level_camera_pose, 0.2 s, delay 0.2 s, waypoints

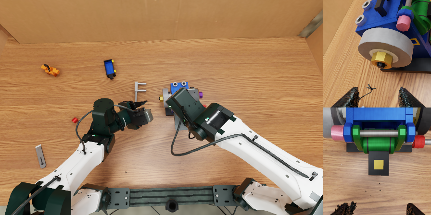R 91 621 211, -4 91 41, 100 1 9, 39. L -56 645 257, 70 40 60, 32 57 -76, 29. Camera 785, 1 93 37, 100 -1 0
R523655303496591541600501509039 L486661314570540560532557424029

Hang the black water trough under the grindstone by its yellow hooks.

R523655303496592540600501509040 L476665324549547573563539433033
